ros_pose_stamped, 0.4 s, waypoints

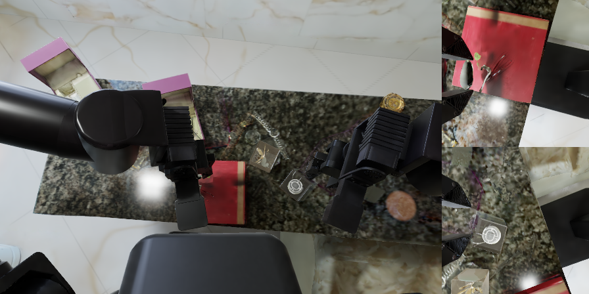R 277 -234 107, 0 0 -100, 34 94 0, 37. L 265 61 97, -1 0 -100, -25 97 0, 41. Camera 143 -13 742, 29 2 -96, 7 -100 0
right_pose: {position: {x: 0.2766, y: -0.2335, z: 0.1068}, orientation: {x: -0.174, y: -0.985, z: -0.002, w: 0.003}}
right_gripper: {position: 0.0368}
left_pose: {position: {x: 0.2649, y: 0.0614, z: 0.0970}, orientation: {x: 0.127, y: -0.992, z: 0.000, w: 0.004}}
left_gripper: {position: 0.0413}

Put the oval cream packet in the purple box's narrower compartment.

right_pose: {position: {x: 0.2765, y: -0.2334, z: 0.1068}, orientation: {x: -0.174, y: -0.985, z: -0.002, w: 0.003}}
right_gripper: {position: 0.0367}
left_pose: {position: {x: 0.2630, y: 0.0624, z: 0.0989}, orientation: {x: 0.450, y: -0.893, z: -0.002, w: 0.000}}
left_gripper: {position: 0.0000}
